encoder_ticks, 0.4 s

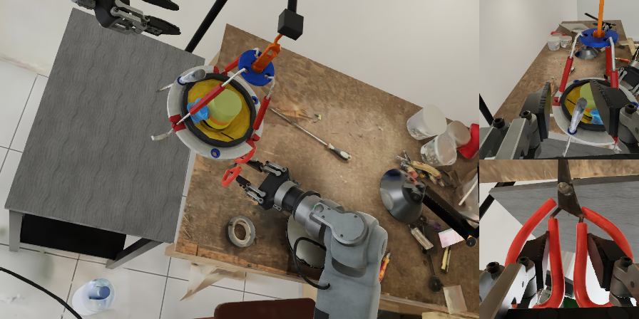R joints -64 65 29 128 146 38 73, 438 -111 146, 53 52 -67, -84 40 -36, 36. L joints -28 -19 58 -92 -77 9 56, 518 140 411, 25 -92 -29, -97 -25 -1, 36. Camera 82 235 926, 40 -37 -84, 11 -89 44
1317,2791,2376,3505,3710,2482,2882,36,1731,1837,2707,996,1171,2150,2688,36

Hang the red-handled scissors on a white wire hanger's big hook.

1312,2797,2373,3491,3710,2466,2869,47,1731,1837,2707,996,1171,2150,2688,36
